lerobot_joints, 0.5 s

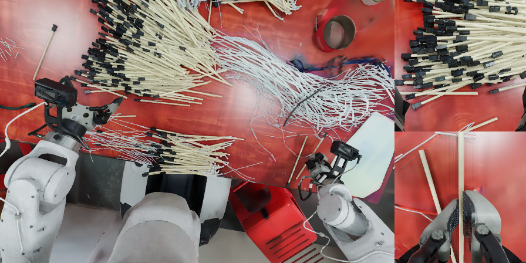R joints -48 -7 -7 -100 16 26 -1, 247 -460 34, 36 -10 -93, -26 -96 0, 3. L joints 117 -82 -90 -122 82 -5 -32, 352 246 179, 80 -11 -59, -14 -99 0, 120. Camera 403 -7 722, -21 -4 -98, 19 -98 0
{"right_j1.pos": -47.6, "right_j2.pos": -7.5, "right_j3.pos": -6.8, "right_j4.pos": -100.3, "right_j5.pos": 16.4, "right_j6.pos": 25.6, "right_j7.pos": -0.9, "right_grip.pos": 3, "left_j1.pos": 116.9, "left_j2.pos": -82.0, "left_j3.pos": -90.0, "left_j4.pos": -121.7, "left_j5.pos": 82.2, "left_j6.pos": -4.9, "left_j7.pos": -32.4, "left_grip.pos": 100}

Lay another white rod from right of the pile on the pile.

{"right_j1.pos": -47.2, "right_j2.pos": 0.5, "right_j3.pos": -8.5, "right_j4.pos": -121.9, "right_j5.pos": -11.3, "right_j6.pos": 25.2, "right_j7.pos": 9.2, "right_grip.pos": 0, "left_j1.pos": 116.9, "left_j2.pos": -82.0, "left_j3.pos": -90.0, "left_j4.pos": -121.7, "left_j5.pos": 82.2, "left_j6.pos": -4.9, "left_j7.pos": -32.4, "left_grip.pos": 100}
